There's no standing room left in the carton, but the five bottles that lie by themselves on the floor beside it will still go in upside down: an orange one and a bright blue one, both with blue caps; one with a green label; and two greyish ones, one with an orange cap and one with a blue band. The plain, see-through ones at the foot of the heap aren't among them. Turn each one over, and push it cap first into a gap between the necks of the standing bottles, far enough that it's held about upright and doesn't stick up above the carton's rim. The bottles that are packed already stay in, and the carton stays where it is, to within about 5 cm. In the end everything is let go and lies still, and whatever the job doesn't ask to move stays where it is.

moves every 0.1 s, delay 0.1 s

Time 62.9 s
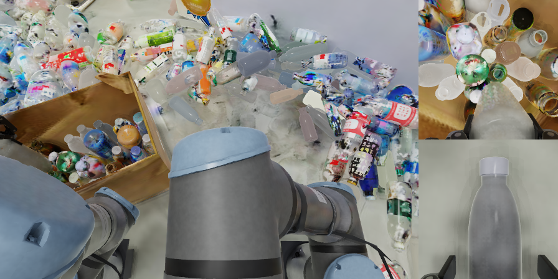C567 R503735261501600500520500598087 L365657303507600496455499411059

R499516500 L503517501
R499512500 L503517501
R499508500 L503517501
R499504500 L503516501
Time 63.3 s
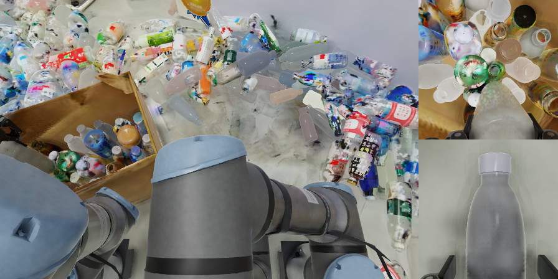C567 R503738261501600500520500598087 L366661304507600496455499411059

R499502500 L503516501
L503516501
L503517501
L503517501
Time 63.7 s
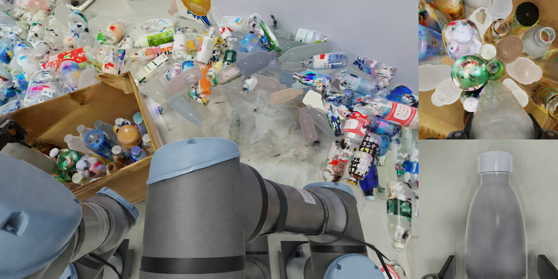C567 R503739261501600500520500598087 L366664304506600496455499411059

L503517501
L503517501
L503516501
L503516501
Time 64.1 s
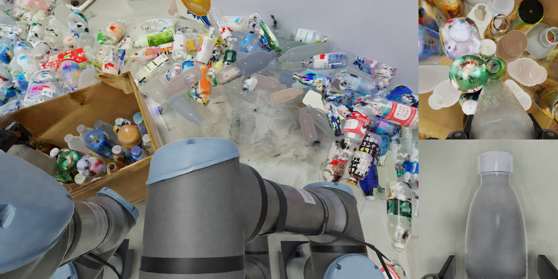C567 R503739261501600500520500598087 L367668304506600496455499411059

L503516501
L503517501
L503517501
L503517501
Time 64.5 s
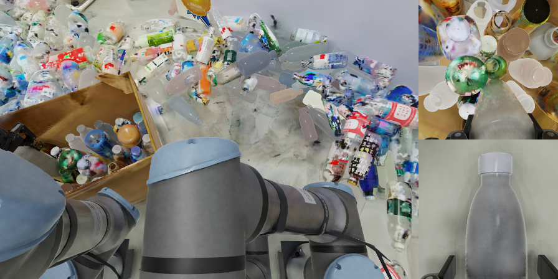C567 R503738261500600500520500598087 L367672304507600496455499411059

L503517501
L503517501
L503517500
L503517500
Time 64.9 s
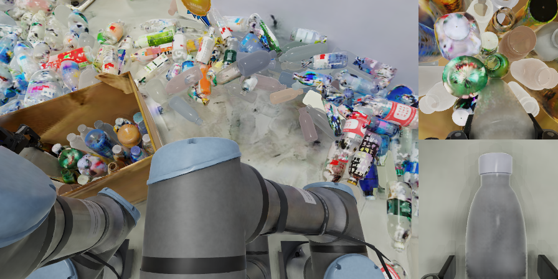C567 R503738261500600500520500598087 L368676305506600496455500411059

L502517500
L502517499
L501517499
L501517499
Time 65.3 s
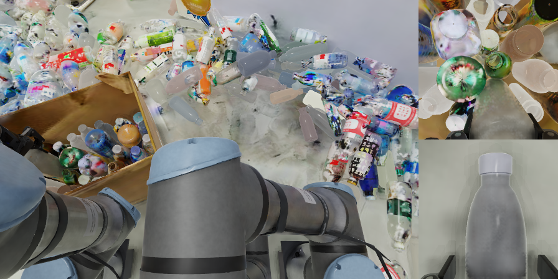C567 R503738261500600500520500598087 L368679305506600496455500411059

L500500500
L500500500
L500497500
L499497500
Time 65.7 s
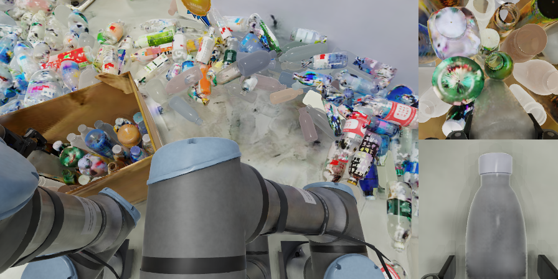C567 R503738261500600500520500598087 L368681305507600496455500411059

L499498500
hold
hold
hold
R500499500500500500460 L500499500500500500528
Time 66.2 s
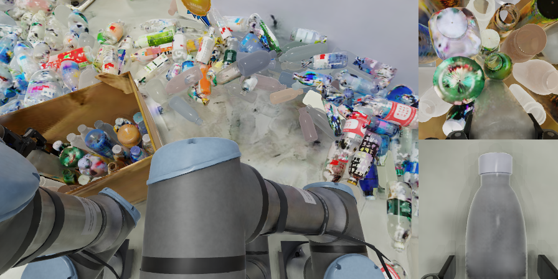C567 R503738261500600500520500598087 L368681305507600496455500411059

R500499500500500500460 L500498500500500500528
R500499500500500500460 L500498500500500500528
R500498500 L500498500500500500528
R500498500500500500460 L500493500500500500522
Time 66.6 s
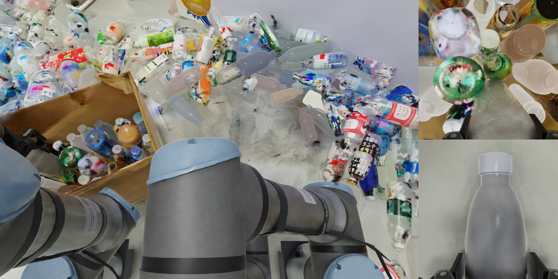C567 R503738261501600500520500598056 L368680305507600496455499411080

R500498500500500500460 L500488500500500500507
R500492500500500500460 L504469502500498500500
R500487500500501500460 L507451504499497500500
R499468505500506500460 L523432512497491498500
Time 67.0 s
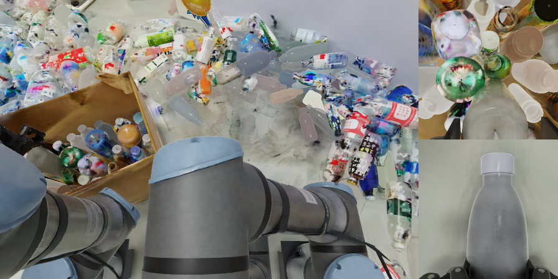C567 R503737261501600500520500598052 L368676305507600496456499410087

R499451510500511500490 L538418519494485497500
R498437524499526499490 L560420529490477494500
R498428536499540498490 L577426537488470493500
R498432548498553497490 L592436544485465490500
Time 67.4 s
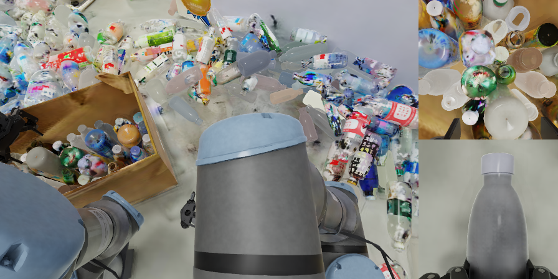C567 R503726264501600500533500594052 L378657310511599492468495405087

R497437556497562496490 L601444548484461489500
R497444561496567495490 L606448550483460488500
R496450563495569495490 L607449550482460487500
R495451565493570495490 L607447550481461487500
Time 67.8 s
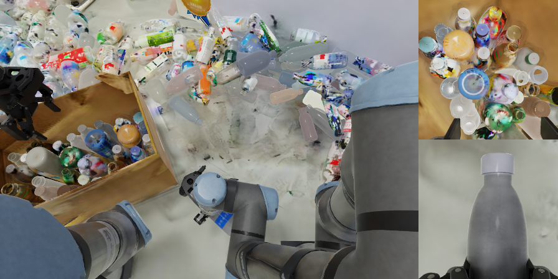C567 R502710279504600495580500560052 L405642323526595484503483402087

R493450566491571496490 L606445550481461486500
R492446567488571497490 L604441550481462486500
R490442568486571498490 L603438550482462486500
R489437569483570500490 L600434550483462486500
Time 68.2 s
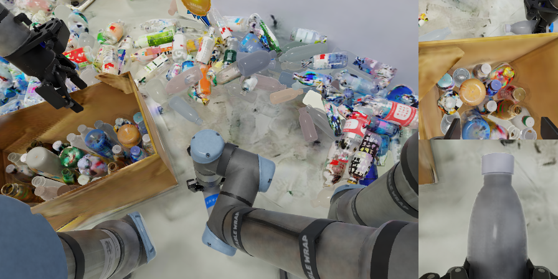C567 R500698295501599484600500505052 L430628335542589481530466411087

R488433569481569503490 L598431550484462486500
R487428570480568506490 L593433548486463487500
R486424571479568510490 L588436546488465487500
R486420573479567514490 L579448540490470489500
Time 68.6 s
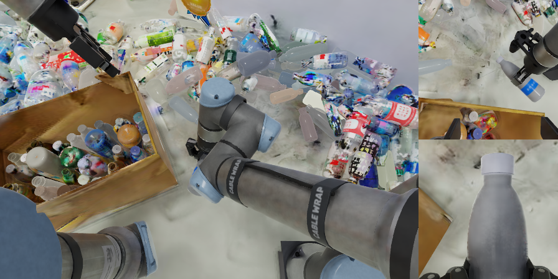C567 R497684309487596474590500457052 L450614346555582485549454426087

R486417575479566518490 L571460534492474490500
R487413578481565522490 L556477524495482493500
R488410580482564526490 L542490516497488495500
R488410580486561528490 L528497509498493497500
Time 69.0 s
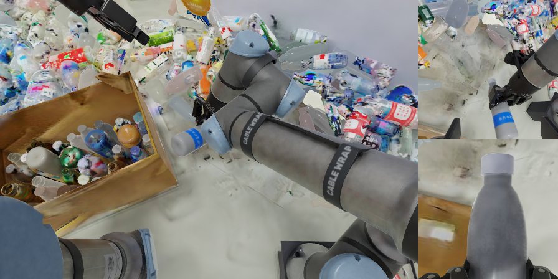C567 R493665327458587474553501415052 L466605353563578492559446440087

R489411578489558529490 L517501505499496498500
R490419568493550527490 L509502502
R490427559496543524490 L505502501
R491442543498531518490 L503502500
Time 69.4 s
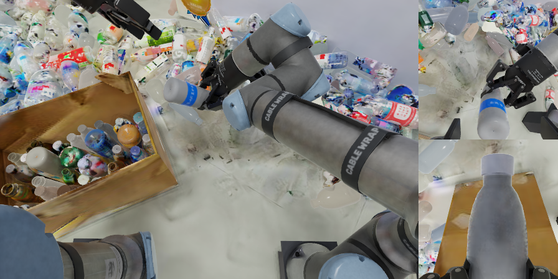C567 R490645345431572494509501400052 L469605354564577494561445442087

R492456529499521513490 L502501500
R494471517499513508490
R496483510500507505490
R498490506500504502490
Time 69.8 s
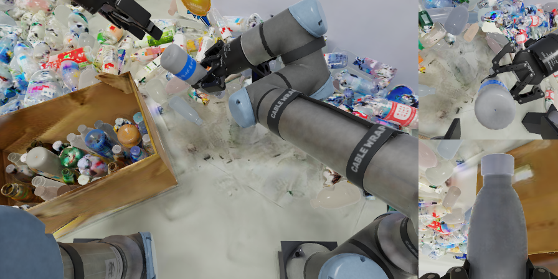C567 R489635351424565506492499400052 L470605354564577494561445443087

R499494503
R500497502
R500497501
R500498501
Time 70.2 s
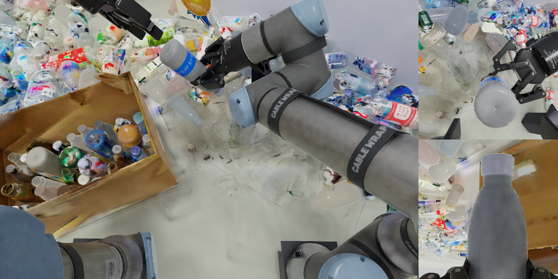C567 R489634352424565507490499400052 L470605354564577494560445443087

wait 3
L502503500
L504505501
L510512501
L515518501
L521526500
